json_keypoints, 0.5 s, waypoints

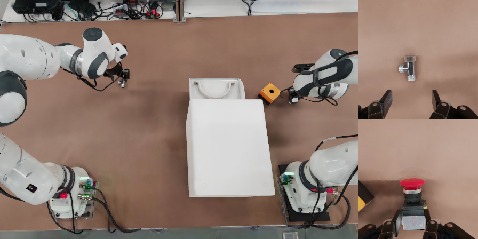R 391 -578 39, 0 -1 -100, 1 -100 1, 36. L 493 324 98, 10 1 -100, -13 -99 -3, 61. Camera -95 12 1038, 36 1 -93, -2 -100 -2
{"right": {"points": [391.2, -577.3, 158.7, 391.1, -550.4, 38.5, 391.5, -606.1, 38.9]}, "left": {"points": [481.6, 322.3, 217.7, 488.1, 283.7, 97.3, 498.5, 364.1, 99.4]}}

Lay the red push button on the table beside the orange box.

{"right": {"points": [400.8, -578.2, 155.2, 400.9, -568.8, 35.1, 401.2, -589.0, 35.3]}, "left": {"points": [490.6, 336.9, 218.7, 500.8, 295.5, 99.4, 504.5, 376.8, 99.3]}}
